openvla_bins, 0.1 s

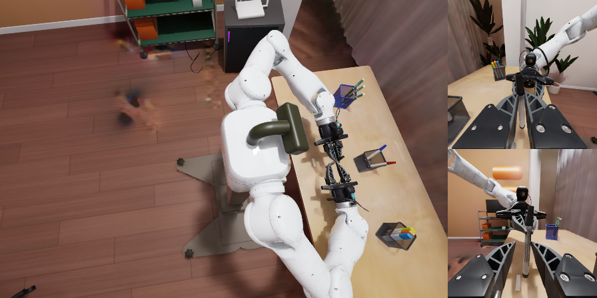R 474 72 951, -13 -94 31, 99 -13 4, 28. L 480 45 933, 25 97 -7, -96 24 -12, 10. Camera 1060, 0 -33 -94

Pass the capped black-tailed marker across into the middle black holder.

127 139 124 129 129 132 145 147 124 125 127 117 105 0
